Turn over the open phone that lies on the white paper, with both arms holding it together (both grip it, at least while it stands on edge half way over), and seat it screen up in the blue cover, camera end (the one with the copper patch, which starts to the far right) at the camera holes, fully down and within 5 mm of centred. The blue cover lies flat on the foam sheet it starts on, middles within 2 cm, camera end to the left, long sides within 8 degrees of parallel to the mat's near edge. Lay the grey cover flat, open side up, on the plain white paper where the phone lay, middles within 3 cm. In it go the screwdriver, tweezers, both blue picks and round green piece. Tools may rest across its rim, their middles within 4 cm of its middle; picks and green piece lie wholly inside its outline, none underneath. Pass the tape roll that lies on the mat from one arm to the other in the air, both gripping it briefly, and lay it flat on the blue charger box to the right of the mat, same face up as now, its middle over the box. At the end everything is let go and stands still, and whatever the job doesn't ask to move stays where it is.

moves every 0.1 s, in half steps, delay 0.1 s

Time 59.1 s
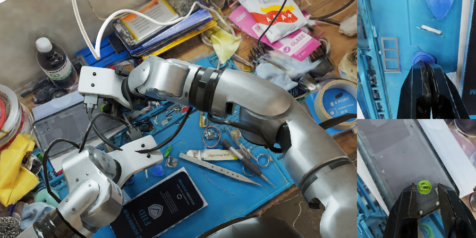C572 R460673311440580502504501600022e525617290 L474674276517598507549498413003e448625236

L509506489
L505506491
L503504495
L502502497
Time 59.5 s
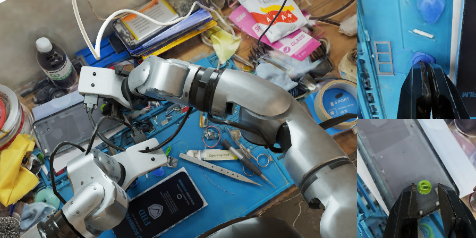C572 R460673311440580502504501600022e525617290 L475674275517598507549498413003e448625236

L501496498500500500500
L500492500
L495484501
L489478503
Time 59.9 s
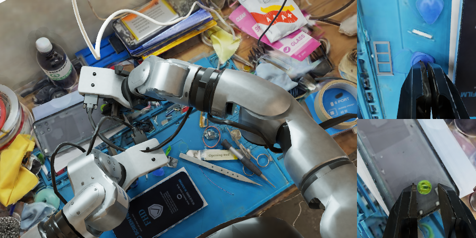C572 R460673311440580502504501600022e525617290 L475673275517598507549498413003e448625236

L488478500500502500514
L490480497498502499514
L492484498498502496529
L495488497498502496523
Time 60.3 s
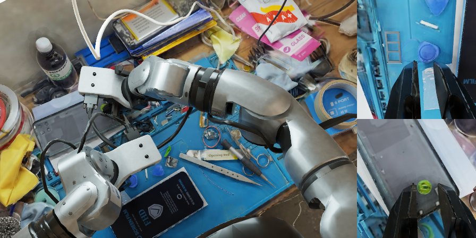C572 R460673311440580502504501600022e525617290 L472670275516598508550499413021e447623235

L499494497498502496512
L500496500
hold
hold
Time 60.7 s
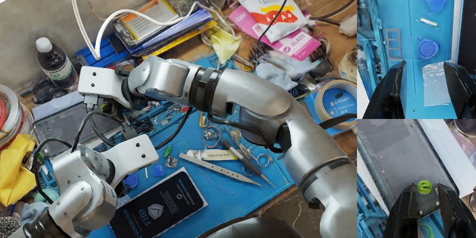C572 R460673311440580502504501600022e525617290 L471669275517598507549498413038e446622235

hold
hold
hold
hold
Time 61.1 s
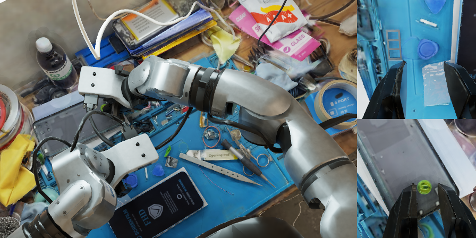C572 R460673311440580502504501600022e525617290 L472669275517598507549498413038e446622235

L504504500
L507510500
L512520500501500503500
L514530499
L513532498
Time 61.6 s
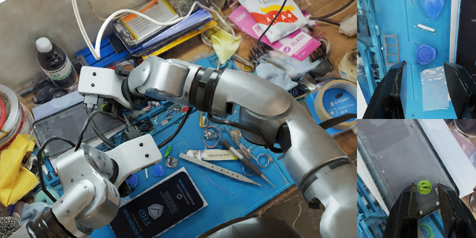C572 R460673311440580502504501600022e525617290 L474670275518598507548497412038e447623236

L504528498
L499524495
L499520490496498502500
L501516491
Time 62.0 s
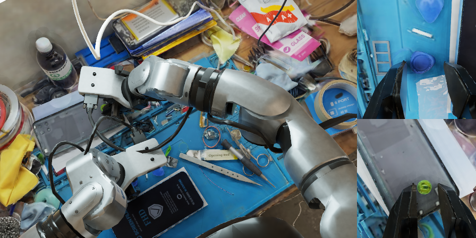C572 R460673311440580502504501600022e525617290 L475674274518598506549497413038e448625236

L500514493
L500512493
L500512493
L500512493497500501483
L500512493497500501483
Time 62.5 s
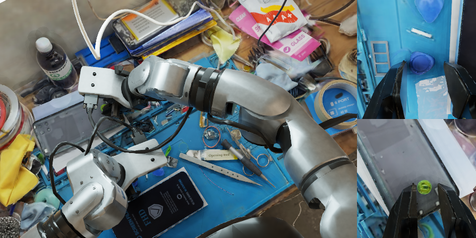C572 R460673311440580502504501600022e525617290 L475674275517598507549497413034e448626236

L502512489496500500490
L502512489496500500495
L502510489496500500495
L502512489496500500495
L502506492497500501505
L502502497
L501488498500500500500
L501476503502502501500
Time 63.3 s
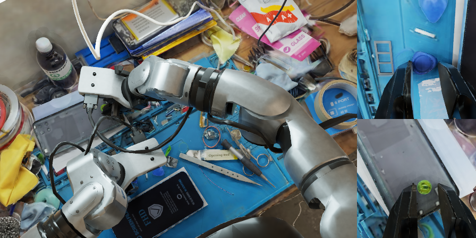C572 R460673311440580502504501600022e525617290 L475674275517598507549497413026e448625236

L501466505
L501466505
L502478501
L502488501
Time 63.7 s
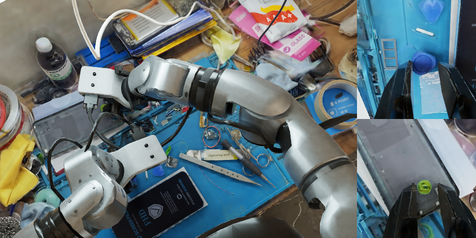C572 R460673311440580502504501600022e525617290 L474670275516598507548499413026e447623237

L502494501
L501494503
L501496503
L501496503
L501496503
hold
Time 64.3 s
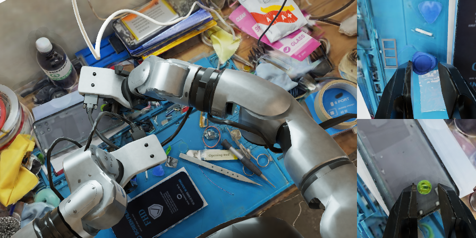C572 R460673311440580502504501600022e525617290 L475669275516598507549498413026e447623237

hold
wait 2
R500496500 L483498501501492498500
R500492500 L465496505504484498500
R498482499 L423494512507466492500
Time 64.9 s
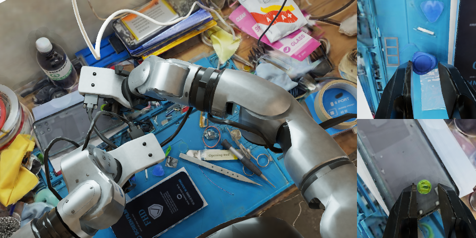C572 R460673311440580502504500600022e525617291 L473668275516598509551499414026e447622236

R496472500 L395492519512452488500
R503466499 L380486533514440488500
R508468498498502503500 L385482548517438487500
R526478495500508504500 L400482559517438487500
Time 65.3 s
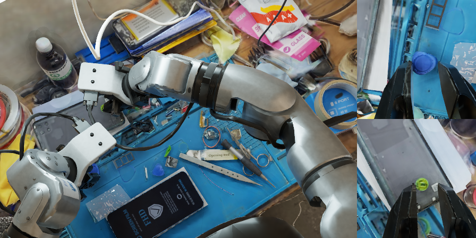C572 R462669312441581503505500600022e528616292 L456667279518596519574500432026e444622230

R539486489500510504500 L411488559514440488500
R559494486498514503500 L436492557512450488500
R555488477498512508500 L440492553510454492500
R564488475499516509500 L457506537506466494500
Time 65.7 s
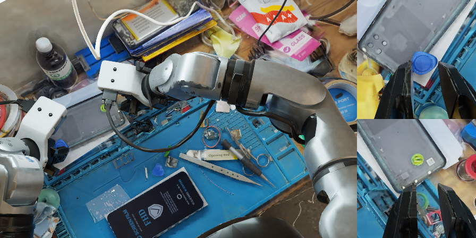C572 R471669311441580508512499599022e538617294 L443665290516593533592498460026e445622233

R568484475501518510500 L471518522504478498500
R575484475501520510500 L483526509502490501500
R577482472500520512500 L491528504
R581484469500524512505 L494526499
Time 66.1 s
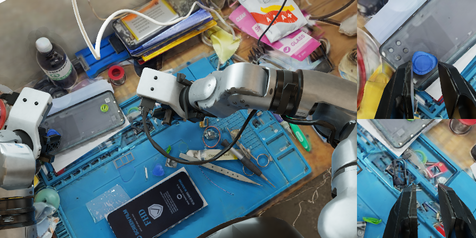C572 R487669309442580517525498597022e555620292 L440668294514592537596496472026e448623237

R581482469502526513505 L496520500
R574480462503526514500 L496510500
R571478463506528513500 L498506499
R563482461504526512500 L499504497499500502514
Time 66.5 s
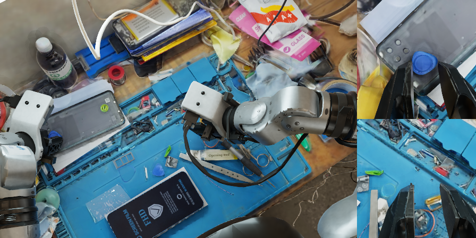C572 R505669303444578527541498591026e572619284 L439670294514592537596496472026e448624237

R556484461504526512500 L498504496499500502508
R546484462504522512500 L498506496
R542484465506522510500 L498504496
R538486467507520509500 L497502498
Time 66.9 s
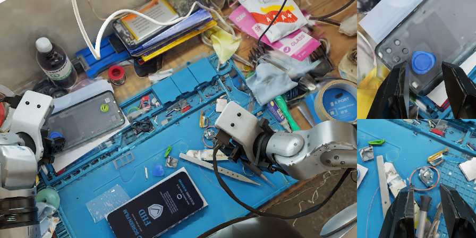C572 R516669295446576536555499584026e583614275 L439670294514592538596496472034e448624237

R537488466505518508500
R533490468505516508500
R530492469506516506500
R520492475504512505500
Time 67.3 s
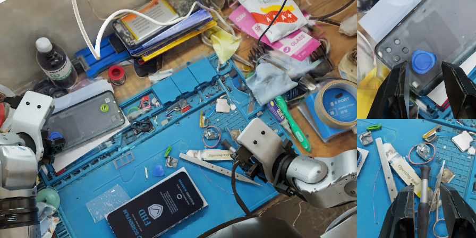C572 R524668289449573544564499577026e588610268 L439671294514592537596497472034e448624237

R515494479502508504500
R507498484
R504502489
R502502489
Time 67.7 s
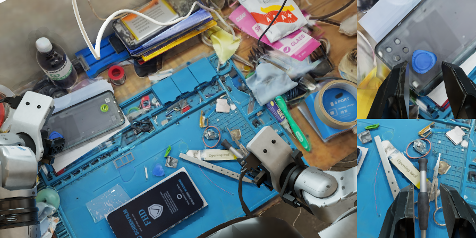C572 R526667287449571549568498573026e590609265 L439671294514592537596497472034e448624237

R503504488
R504504489
R504504489
R501502491
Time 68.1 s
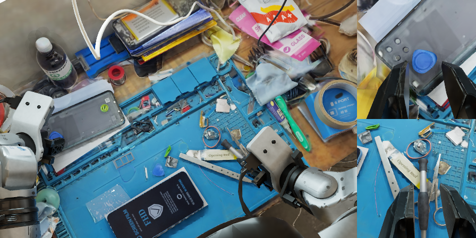C572 R526667287449571549568498573026e590609265 L439671294514592537596497472034e448624237

R501502494
R500502496
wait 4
R504512498 L500496500
R507522497 L500492500
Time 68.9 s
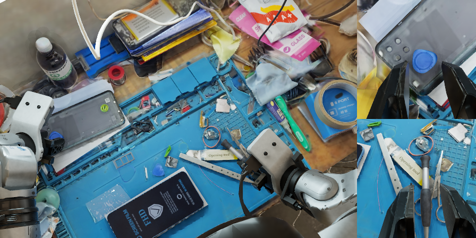C572 R526667286449571548568499573026e590609264 L439671294514592537596497472034e448624237

R507534500500502500500 L500480500
R507540500 L502470501
R507534500 L516470500499510502500
R506524501 L530474497499520502500
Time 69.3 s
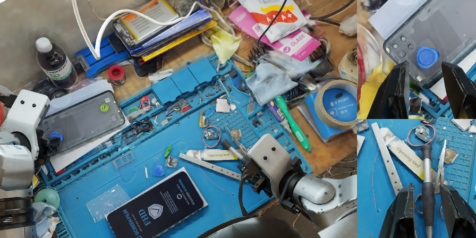C572 R527673285450572548569500572026e590613262 L438668293513592537596498473034e447623237

R503512502 L555484491497542505500
R501506503 L574492486496558507500
R501502503503502499474 L589500483495572509500
R499500502502502501474 L594504479495576509500
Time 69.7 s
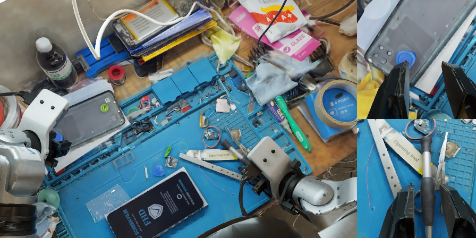C572 R527675285450572548569499573020e590615261 L446665291517593531587500450034e446622235

R501500503500500500487 L595506477492576509500
R501500503500500500487 L593504476494576510500
R501500503500500500487 L592502478494576510500
L596504476493578508500
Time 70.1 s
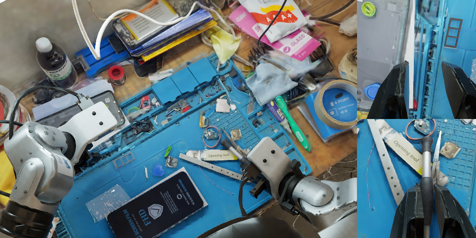C572 R527675285450572549569499573014e590614261 L460666287522596518557502418034e446621236

R497486505 L596504476493578508500
R496472507 L593504474493576508500
R491460507e496468530 L586506477495572509500
R490458506e496464530 L578510479495566509500e523482539
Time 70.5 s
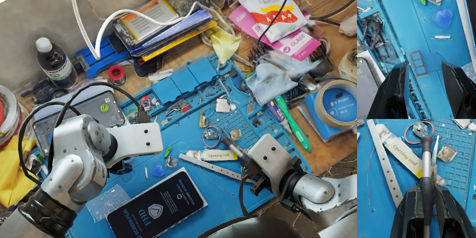C572 R527672286450572549568498573014e590613262 L475666284522598503514500401034e448619240

R492472502 L556512484494546506500e518482532
R495488497 L540516484493530500500
R496494500 L523512488495512497500
R497494501 L514504497498506496500
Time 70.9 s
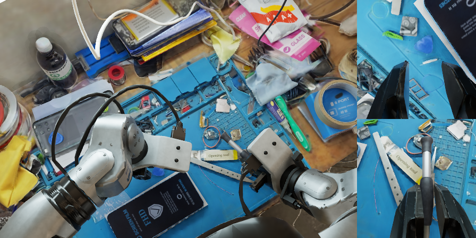C572 R526669287450572548569499573014e589609265 L483668281516599496487498401034e451617245

R497496501 L510498499
R497496501 L512498500
L512496500
L512496500
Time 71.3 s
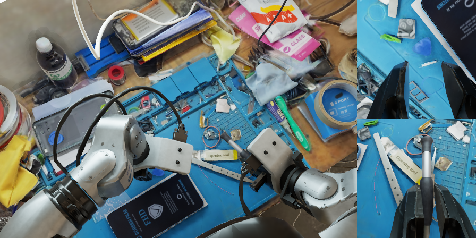C572 R526668287450572548569499573014e589609266 L483669281516599495485497401034e451617245

L507496500
L503496502
hold
hold
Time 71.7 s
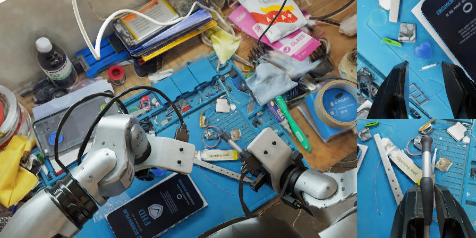C572 R526668287450572548569499573014e589609266 L484669281518598494485497401034e452617245

hold
hold
L504506500
L507512500
L510524499503500499500
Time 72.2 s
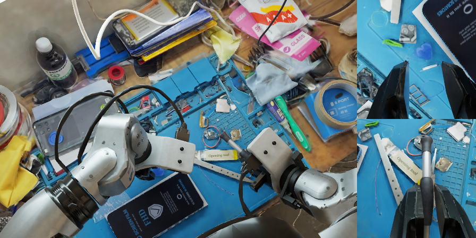C572 R526668287450572548569499573014e589609266 L485669281518598495485497401034e452618245

L508534498
L505534496
L499528497
L495526492498498503500
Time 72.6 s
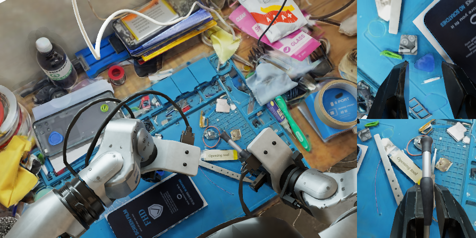C572 R526668287450571548569499573014e589609266 L487673281520598495485498401034e453620245

L494524490495498504500
L493520491
L493518489
L494518490
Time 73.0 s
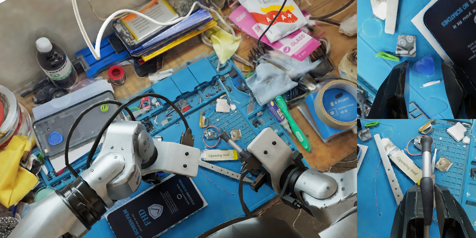C572 R526668287449571548569499573014e589609266 L487674281519598495486497401033e453621245

L494518490
L494518490496498502486
L493518489496498502486
L493518489495498504491e500498500
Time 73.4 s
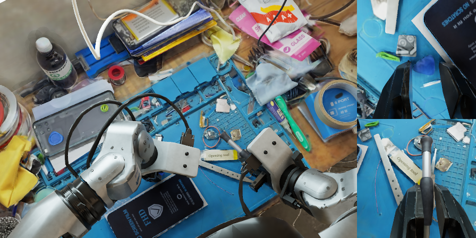C572 R526668287449571548569499573014e589609266 L487674281519598495486498401025e453621245

L494516490e500498500
L494518490
L494516490
L495512492497498501500
